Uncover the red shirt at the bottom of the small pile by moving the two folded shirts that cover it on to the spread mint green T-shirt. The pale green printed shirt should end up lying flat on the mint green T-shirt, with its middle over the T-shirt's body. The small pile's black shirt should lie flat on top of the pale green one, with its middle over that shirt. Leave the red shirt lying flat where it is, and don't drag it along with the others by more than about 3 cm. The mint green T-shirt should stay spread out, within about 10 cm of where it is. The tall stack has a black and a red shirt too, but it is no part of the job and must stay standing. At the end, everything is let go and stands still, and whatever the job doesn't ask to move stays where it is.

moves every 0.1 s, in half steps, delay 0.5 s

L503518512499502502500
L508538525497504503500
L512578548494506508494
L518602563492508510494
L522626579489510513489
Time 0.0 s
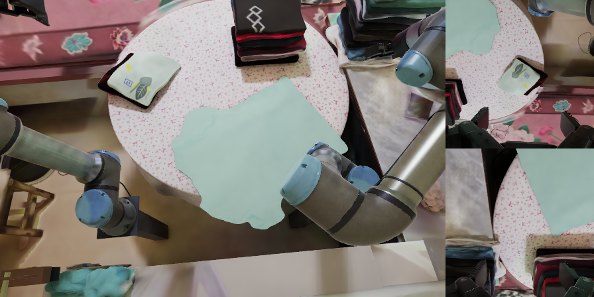C567 R628669400496589546400500492088 L403591355495588548400500491088

L525628582488512511494
L524632585488512511490
L523632583489512513494
L525634582489512513490
L528634584489512513495
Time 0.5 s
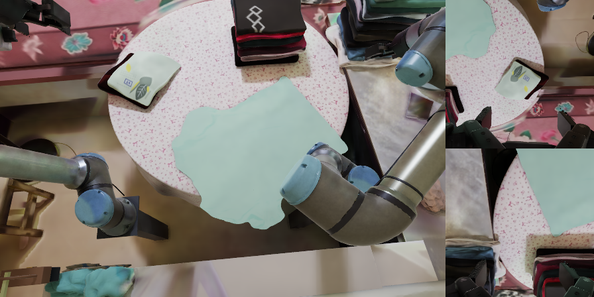C567 R628669400496589546400500492088 L406606364493589544400494495082

L526634584489512513490
L526634584489512513495
L525634582489512513490
L528634584489512513495
L526632584489512513490
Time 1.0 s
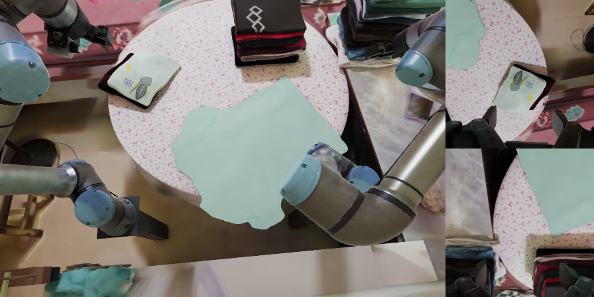C567 R628669400496589546400500492088 L412636383487592537401484506069

L526634584489512513495
L525634582489512513490
L526634584489512513495
L526634584489512513490
L526634584489512513495
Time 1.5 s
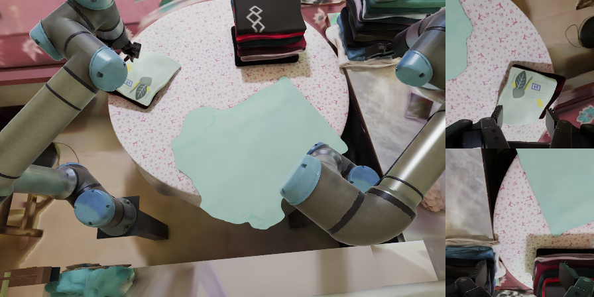C567 R628669400496589546400500492088 L418667403481593530405475517056

L526634584487512514490
L526634584487512514495
L525628582488512511491
L524624578490512511500
L518594561494508508494
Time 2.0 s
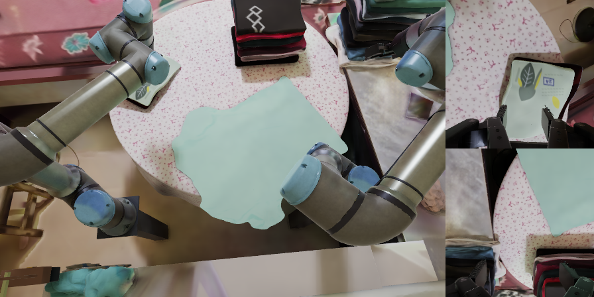C567 R628669400496589546400500492088 L424697422474593524410467529044

L513568544496506507500
L507530521
L502514510
hold
hold
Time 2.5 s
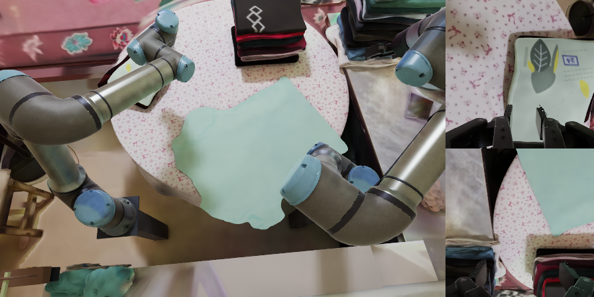C567 R628669400496589546400500492088 L430727440467593519417462540032

hold
L492520502
L483540506
L469572508
L463588509498498500500
L467584508
L477568508
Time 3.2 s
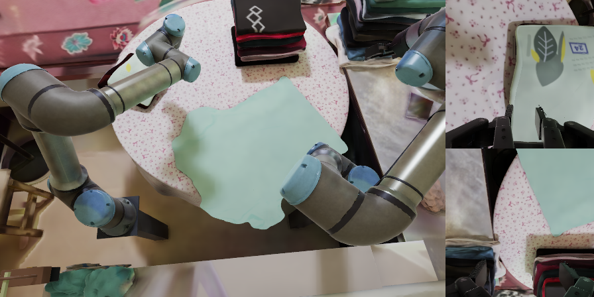C567 R628669400496589546400500492088 L431733444465592518418461542030

L485552504
L488548503
L494528501
L498512500
hold
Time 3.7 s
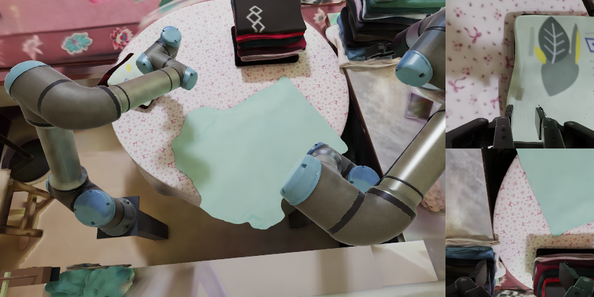C567 R628669400496589546400500492088 L424749446465592517418461542030

hold
L500502498
L501504498
L501506498
L502504500
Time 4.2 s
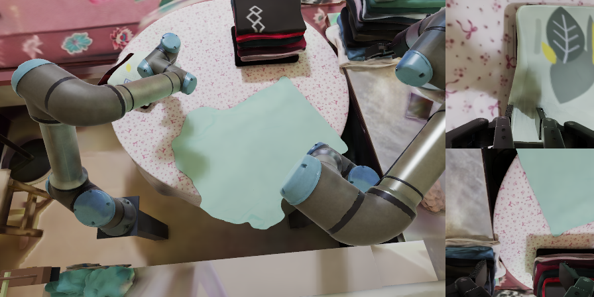C567 R628669400496589546400500492088 L423756447465592517418461542030

L502506500
L504506499
L504506499
L504504499
L502506500
L502506500
L502506500
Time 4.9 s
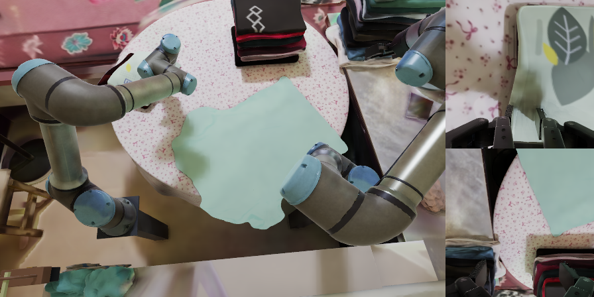C567 R628669400496589546400500492088 L423757447465592517418461542030

L502504500
L502506500
L500506500
L500506500
L500504498
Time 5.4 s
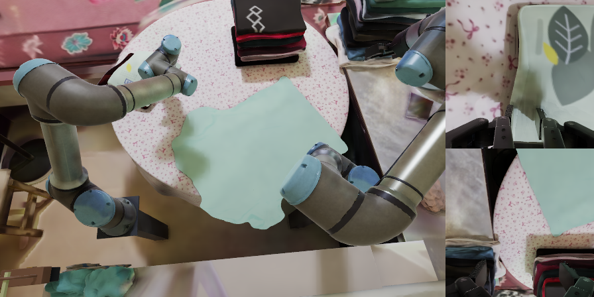C567 R628669400496589546400500492088 L423758447465592517418461542030

L500506498
L500506498
L500506500
L500504500
L500506500
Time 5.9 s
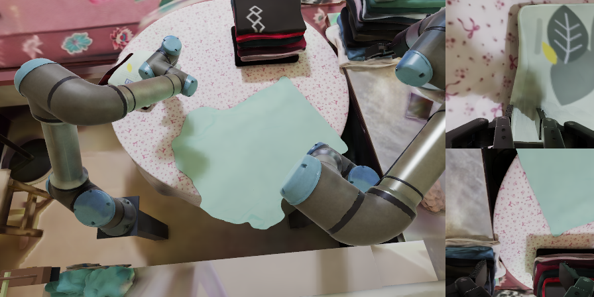C567 R628669400496589546400500492088 L423759447465592517418461542030

L500506500
L500500500
L500500500
L500498500
L502496500
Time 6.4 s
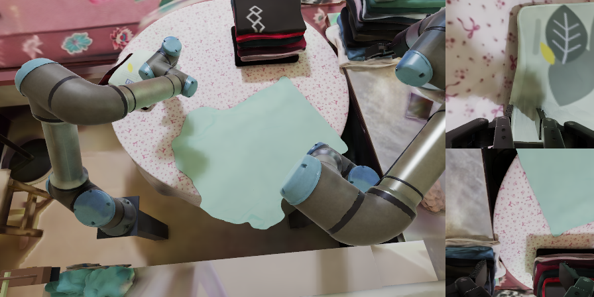C567 R628669400496589546400500492088 L423760446465592517418461542030

hold
L502498500500500500470
L502500501500500500470
L502500501500500500471
L500500502500500500486
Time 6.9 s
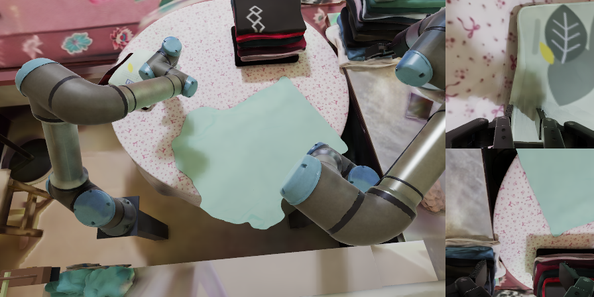C567 R628669400496589546400500492088 L423760446465592517418461542030

L500500500500500500491
L500500500500500500491
L498480500499500496491
L496458501496500491491
L495416503494500483491
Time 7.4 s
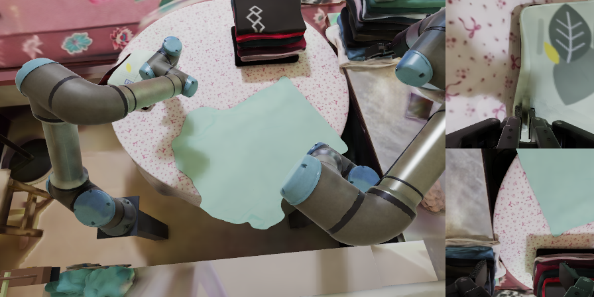C567 R628669400496589546400500492088 L423760446465592517418461542009

L493392504490500478491
L491372506489500474491
L487372507487500472491
L485372508487500472491
L484376508487500474491
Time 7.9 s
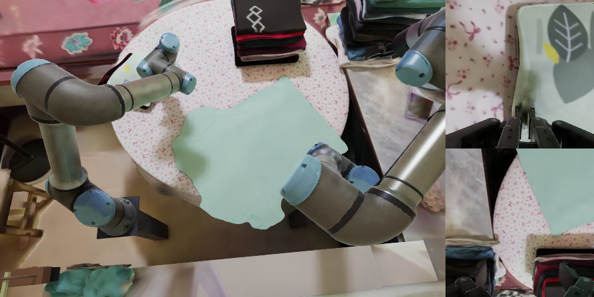C567 R628669400496589546400500492088 L423755446468594515417465542009

L485400506491500480491
L489424505494500483491
L494462501498500490491
L499482502
hold
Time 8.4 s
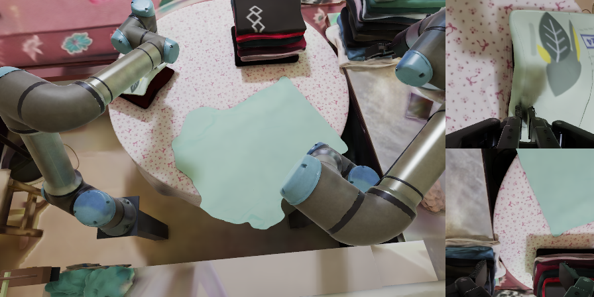C567 R628669400496589546400500492088 L420728448488599506412487545009

hold
hold
L486484503497500495491
L474472505495500489491
L469454502492500484491
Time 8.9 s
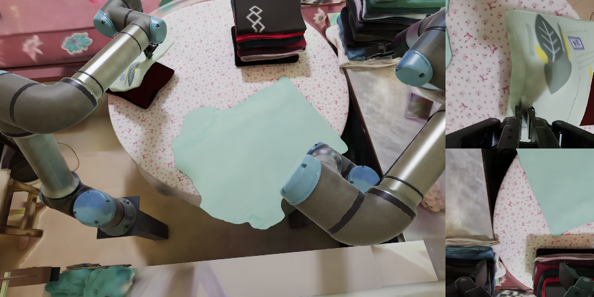C567 R628669400496589546400500492088 L419716449497600502411497545009

L476452494491500482491
L524450471492500485491
L567458448494500491491
L612460428
L618464422497500497491
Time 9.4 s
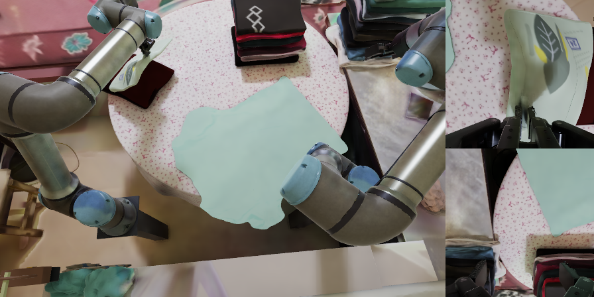C567 R628669400496589546400500492088 L416712449501600500411501545009

L626464418
L624464419
L626466418500500498491
L623468417
L612494407499500496491
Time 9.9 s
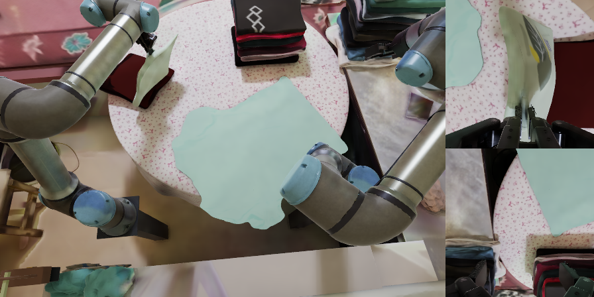C567 R628669400496589546400500492088 L427702440510599495411511545009

L602520397
L585554389
L576566387
L572572393
L579566397
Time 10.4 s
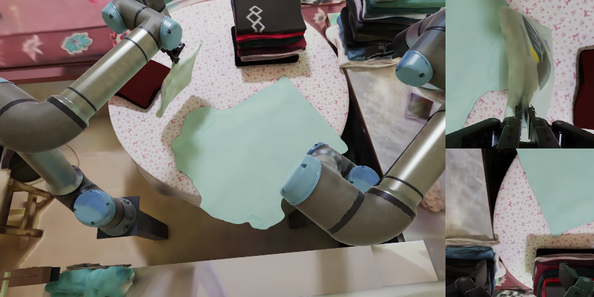C567 R628669400496589546400500492088 L458694419512599494411513545009

L592554408
L600544416
L607538425
L607540427
L605538434500500502491
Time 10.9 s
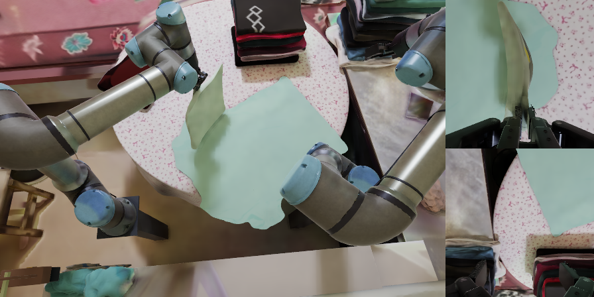C567 R628669400496589546400500492088 L477708394513599494412514545009

L600536439501500504491
L596532447501500506491
L595532451502500508491
L591538454504500509491
L588542455504500509491
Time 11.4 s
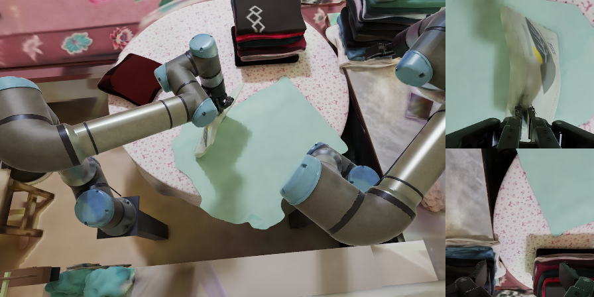C567 R628669400496589546400500492088 L498717378513599494412514545009

L580554459505498511491
L575562464505498511491
L564572469505500511491
L557574471505500511491
L549576475505500511491
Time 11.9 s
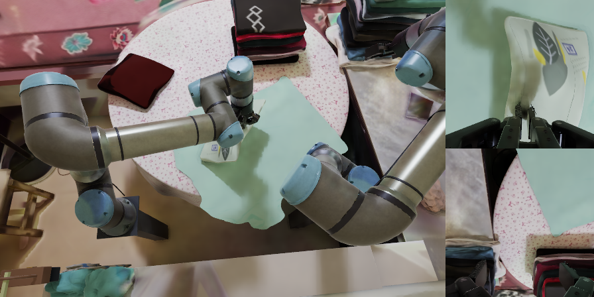C567 R628669400496589546400500492088 L520725366507600496411508545009

L544578478507500511491
L535570483504500507491
L528562487503500505491
L522552490501500506491
L520550491
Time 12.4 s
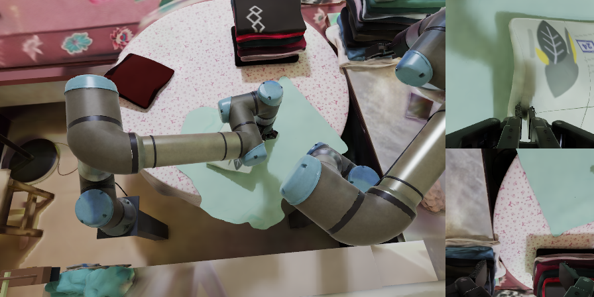C567 R628669400496589546400500492088 L535739358499600500410499545009

L513530495501500504521
L505514497502500501521
L500500500502500500521
L500502500500500500511
hold
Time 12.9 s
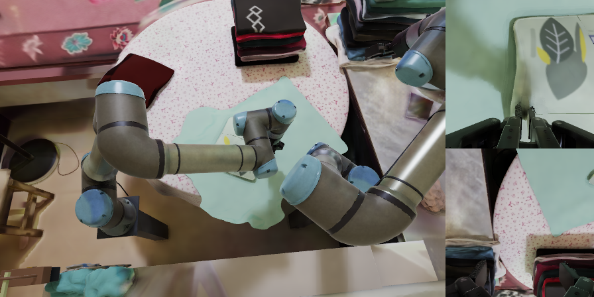C567 R628669400496589546400500492087 L542754355493600503411492545009

hold
hold
hold
hold
hold
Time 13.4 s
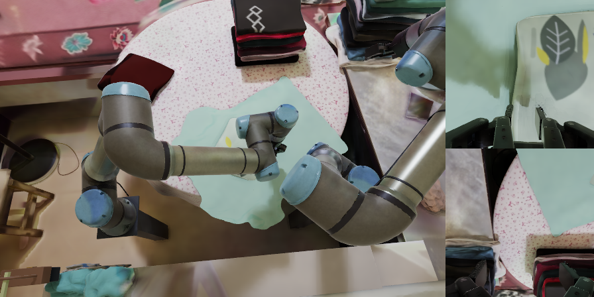C567 R628669400496589546400500492087 L543757354492600504411491545030

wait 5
L488484509
L474470519
L448440538
L434424550
L412422566502500501500
L403436574
L388460585504500507500
L381476591504500509500
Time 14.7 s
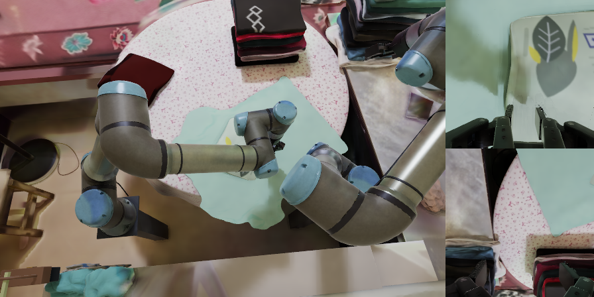C567 R628669400496589546400500492087 L540754357492600504411491545030

L374490594505498511500
L374492596504498509500
L376492596504498509500
L375492594504500509500
L375492594504500509500
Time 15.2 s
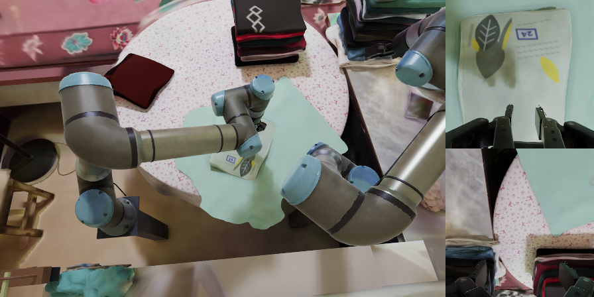C567 R628669400496589546400500492087 L519740373489599506411488544030

L374492594505500511500
L375492594507500511500
L375492594507500511500
L376492596506500509500
L374492596504498509500
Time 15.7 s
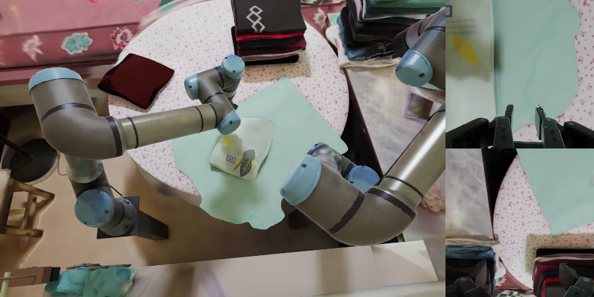C567 R628669400496589546400500492087 L490739395481598509412479543030

L376494596504498509500
L378492595504500509500
L383492592504500509500
L387492589504500509500
L414496567504500507500
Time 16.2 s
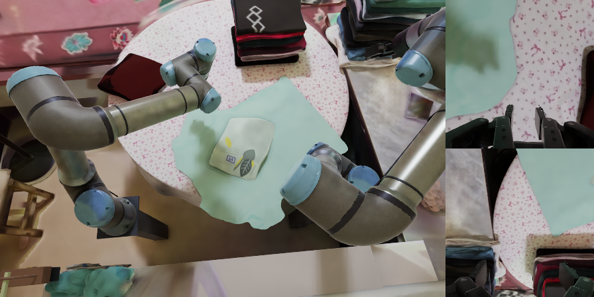C567 R628669400496589546400500492087 L461738417473595513414470542030

L436496549503500505500
L471496524
L488496511
hold
hold
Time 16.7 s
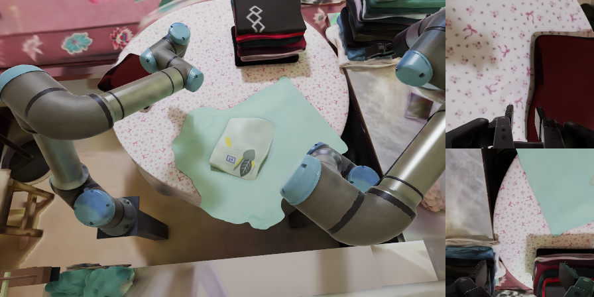C567 R628669400496589546400500492087 L434737437466593516416463540030

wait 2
L495512503
L487528507
L472558511
L464574513
L460582514
L462578514
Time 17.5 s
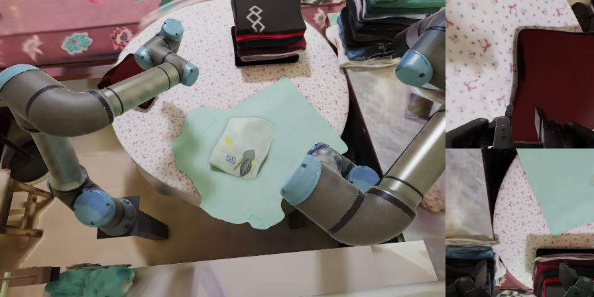C567 R628669400496589546400500492087 L428736442465592517417461540030

L471564509
L479552505500502500500
L488542503
L490540502
L494524501
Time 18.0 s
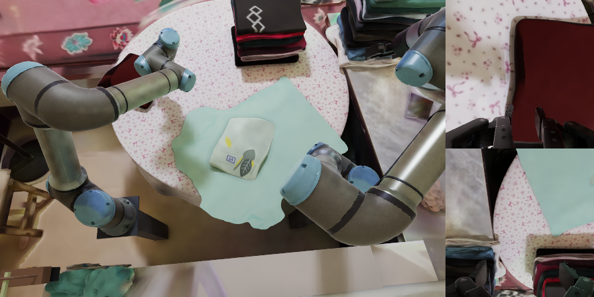C567 R628669400496589546400500492087 L422750445465592517417461540030

L496510501
hold
hold
L498502499
L498504499
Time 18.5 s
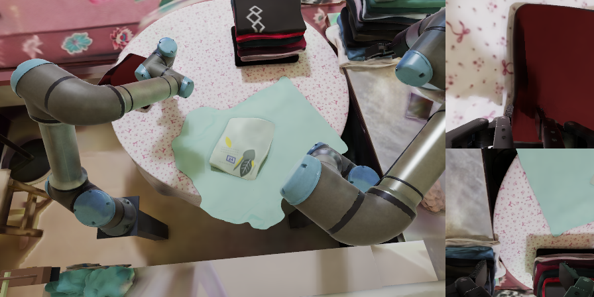C567 R628669400496589546400500492087 L419761446465592518417461540030

L500506498
L500506498
L499506496
L501506496
L501506498
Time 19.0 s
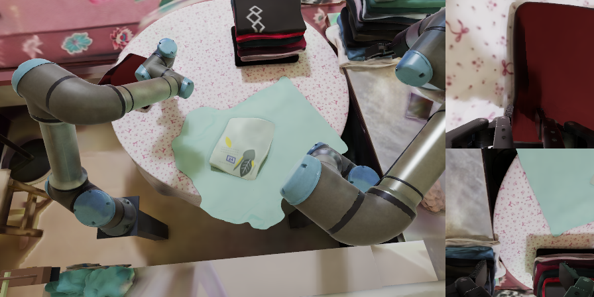C567 R628669400496589546400500492087 L419761446465592517417461540030

L501504498
L500506498
L500506498
L502506500
L500506500
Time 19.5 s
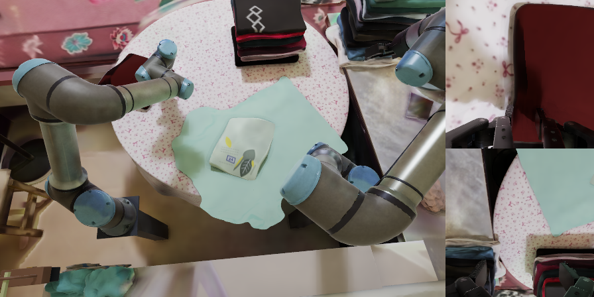C567 R628669400496589546400500492087 L418762446465592517417461540030

L500506500
L500506500
L500506498
L500506498
L500506498
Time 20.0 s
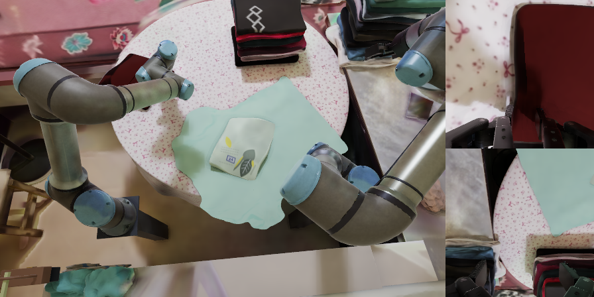C567 R628669400496589546400500492087 L418763446465592517417461540030

L500506498
L500500500
hold
L500498500
hold
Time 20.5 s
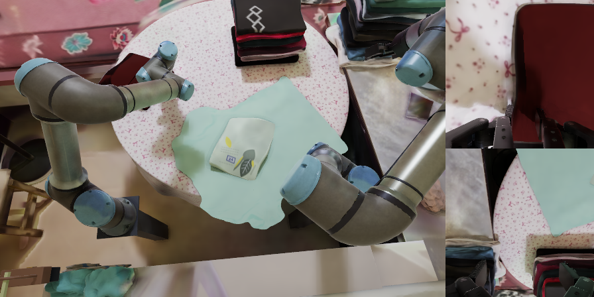C567 R628669400496589546400500492087 L419764446465592518417461540030

L502500500500500500470
L502502500500500500470
L500502500500500500471
L500502500500500500486
L500500500500500500491
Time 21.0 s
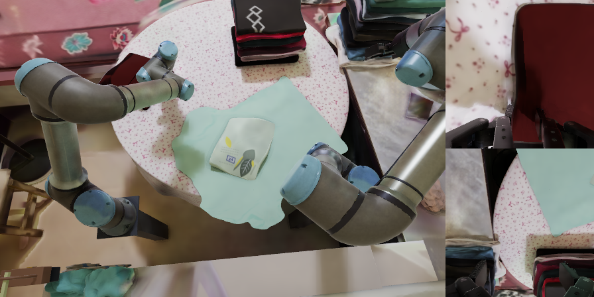C567 R628669400496589546400500492087 L419764446465592517417461540030

L500500500500500500491
L500500500500500500491
L498482500499500496491
L498462500496500493491
L496422501495500487491
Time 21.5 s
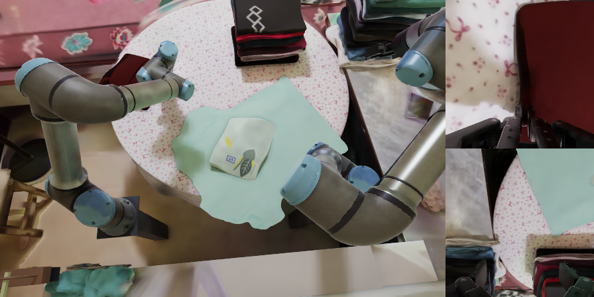C567 R628669400496589546400500492087 L419764446465592517417461540009

L497398503492500484491
L493380504491500480491
L493378504491500480491
L491376504491500480491
L489376507490500478491
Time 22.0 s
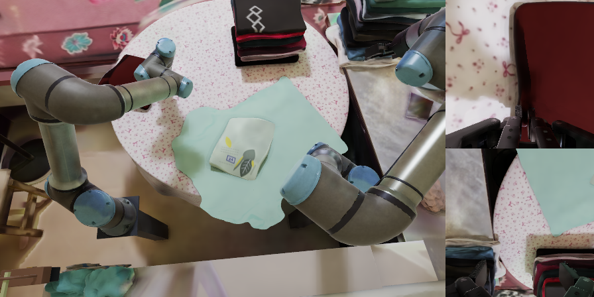C567 R628669400496589546400500492087 L418760446468593516416464541009

L485378508490500478491
L485382508490500478491
L489406505492500484491
L491428504495500487491
L494464501499500494491
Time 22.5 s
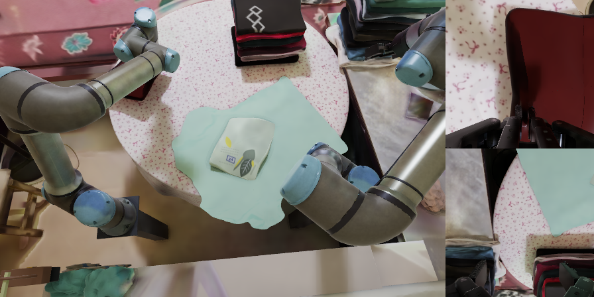C567 R628669400496589546400500492087 L417734446482598508412480543009

L497482503
hold
hold
hold
hold
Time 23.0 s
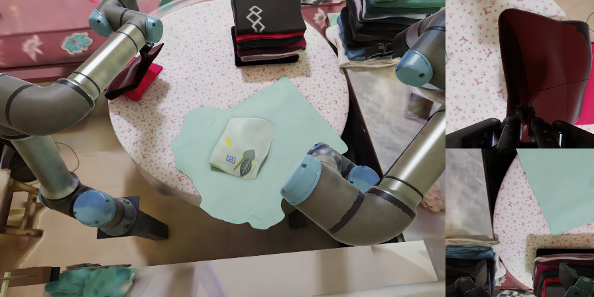C567 R628669400496589546400500492087 L414713448496600502410496544009

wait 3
L490484502497500495491
L478470504495500489491
L470456504492500484491
L469454502492500484491
L506452484492500485491
L541456467493500489491
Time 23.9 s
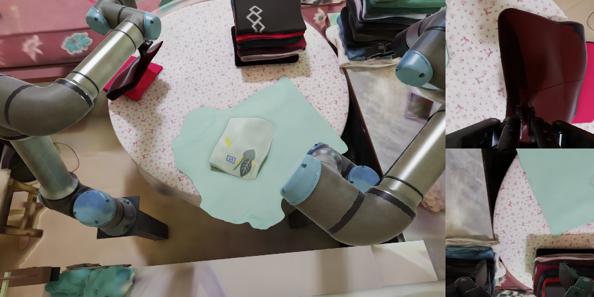C567 R628669400496589546400500492087 L414711448497600502410497544009

L588458442496498493491
L606460431
L623462423
L623464425500498498491
L623464423
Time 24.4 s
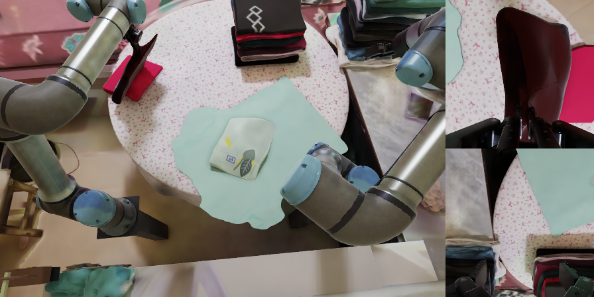C567 R628669400496589546400500492087 L411701447508600496410509544009

L621464424497498497491
L616474414498498499491
L612484407498496499491
L598504390500494498491
L586520383500492498491
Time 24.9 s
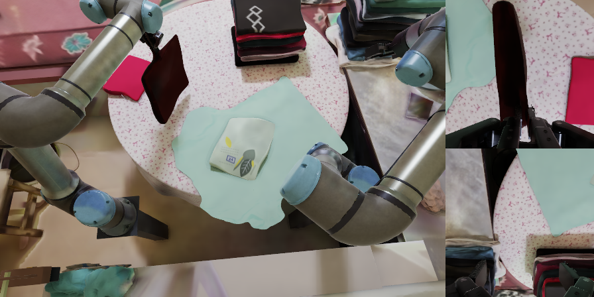C567 R628669400496589546400500492087 L436692432511599495410512542009

L582532384500492500491
L588534393500492500491
L597538413
L605540426
L610540437
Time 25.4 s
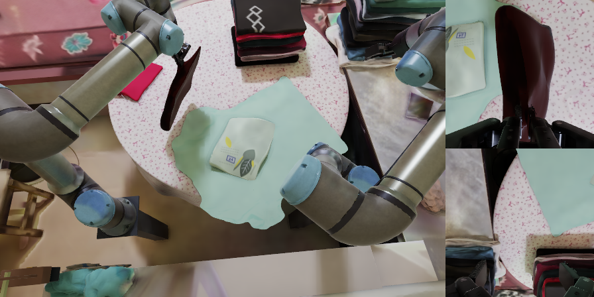C567 R628669400496589546400500492087 L461688410513599495409514540009

L610542437
L605540442500500502491
L602538447
L598534454501500506491
L597530461501500506491
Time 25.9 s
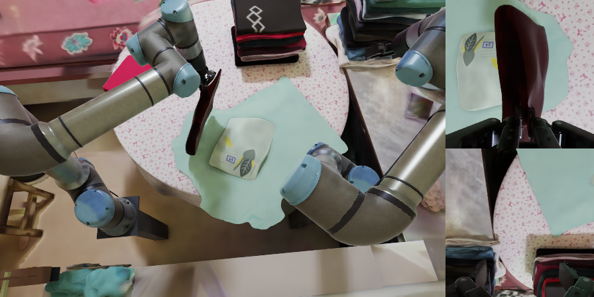C567 R628669400496589546400500492087 L483696389513599495408514536009

L594530464502500508491
L594532464502500508491
L592538464502500508491
L588546465502500508491
L579558469502500510491
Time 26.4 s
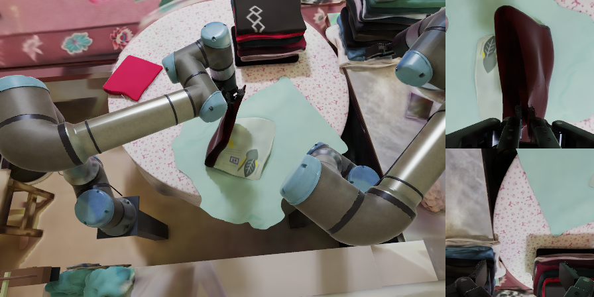C567 R628669400496589546400500492087 L507704376511599496408512536009

L573566471504500509491
L564574475504500509491
L560576476504500509491
L553578480502500510491
L547580482502500510491
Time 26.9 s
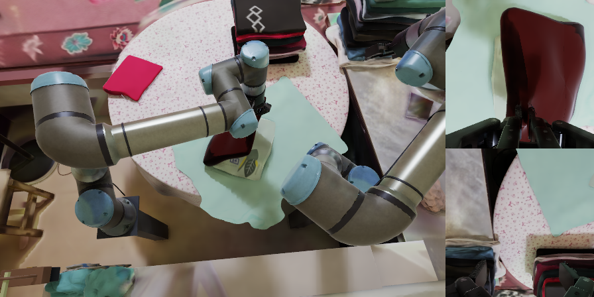C567 R628669400496589546400500492087 L528712368505600498407506536009

L536576487502498508491
L530570488503498505491
L523562492501500506491
L520560491
L515560494501500504491
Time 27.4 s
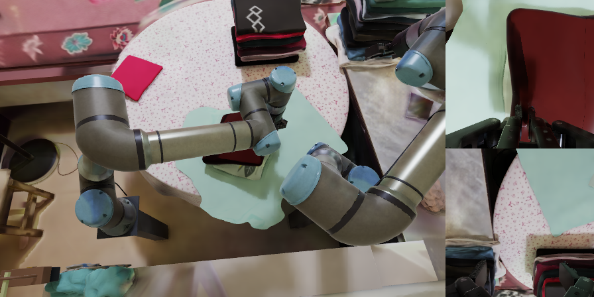C567 R628669400496589546400500492087 L542728363498600501407498537009

L515560494
L511558495501500504491
L511554493
L505534497501500504521
L504516499500500502521
